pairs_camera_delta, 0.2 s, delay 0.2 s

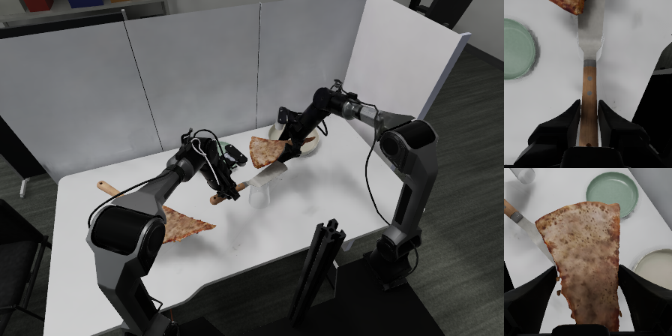R 97 -62 926, -50 57 65, 11 -71 70, 87. L -71 68 823, 21 51 84, 66 56 -50, 23. Camera 822, 0 -66 -75

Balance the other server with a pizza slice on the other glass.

R: position x=+14 y=+20 z=-7 rotation rx=-1.5 ry=-3.4 rz=-1.8 grip=-3 | L: position x=-1 y=+1 z=+2 rotation rx=-0.3 ry=-0.2 rz=-0.2 grip=-3
